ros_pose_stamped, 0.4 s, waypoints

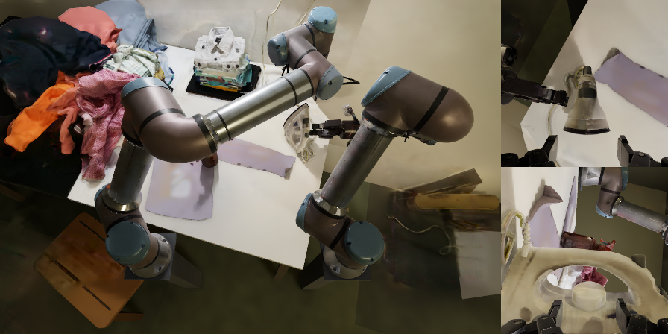R 473 -261 111, 0 100 1, -22 -1 98, 59. L 497 -208 267, 0 1 -100, -18 98 1, 65. Camera -192 -32 1053, 47 2 -88, 0 -100 -2
right_pose: {position: {x: 0.4729, y: -0.2612, z: 0.1113}, orientation: {x: -0.075, y: 0.700, z: 0.706, w: 0.078}}
right_gripper: {position: 0.0595}
left_pose: {position: {x: 0.4972, y: -0.2082, z: 0.2667}, orientation: {x: -0.090, y: 0.996, z: 0.003, w: 0.000}}
left_gripper: {position: 0.0654}

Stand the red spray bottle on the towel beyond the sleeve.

right_pose: {position: {x: 0.4751, y: -0.2697, z: 0.1100}, orientation: {x: -0.071, y: 0.689, z: 0.718, w: 0.076}}
left_pose: {position: {x: 0.4972, y: -0.2068, z: 0.2798}, orientation: {x: -0.091, y: 0.996, z: 0.002, w: 0.001}}
left_gripper: {position: 0.0660}
